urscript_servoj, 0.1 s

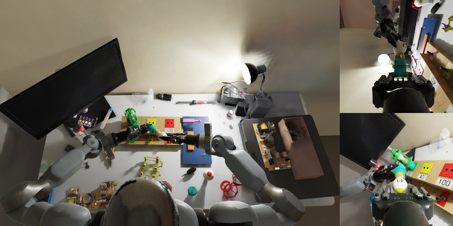R joints -52 39 -11 99 82 -35 -28, 420 -39 162, 25 92 -30, 50 -39 -77, 44. L joints 47 -38 26 -89 49 -30 -22, 472 23 159, 37 -93 -6, -9 3 -100, 34. Camera -20 -39 1305, 44 -3 -90, -2 -100 2
servoj([-0.9013, 0.6742, -0.1933, 1.7311, 1.4238, -0.6036, -0.4823]) # right
rq_move(146) # right
servoj([0.8164, -0.6618, 0.4513, -1.5473, 0.8558, -0.5307, -0.3835]) # left
rq_move(170) # left

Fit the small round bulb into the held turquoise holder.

servoj([-0.9048, 0.6455, -0.1999, 1.7569, 1.4205, -0.5830, -0.4724]) # right
rq_move(255) # right
servoj([0.8164, -0.6641, 0.4565, -1.5494, 0.8578, -0.5389, -0.3860]) # left
rq_move(255) # left
